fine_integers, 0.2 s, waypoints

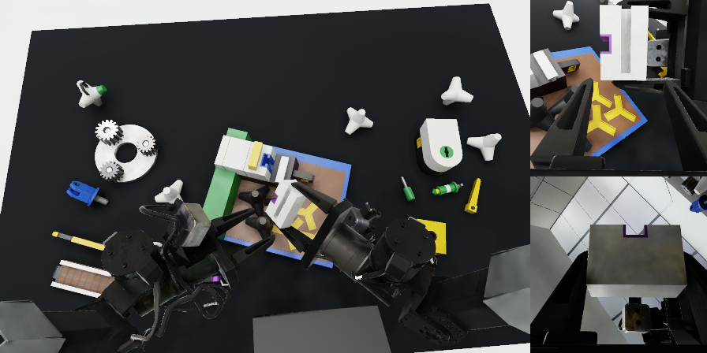R 341 -5 175, 70 68 -21, -60 41 -68, 64. L 308 48 179, 45 -87 -19, -78 -49 38, 53. Camera 230 41 677, 30 -2 -95, -7 -100 0
34052,-476,17490,-12435,12739,-21,6404,30803,4837,17909,18056,-6526,11692,5268

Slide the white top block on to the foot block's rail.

34047,-475,17479,-12440,12741,-20,2264,30958,5117,17700,18171,-6532,11687,5336
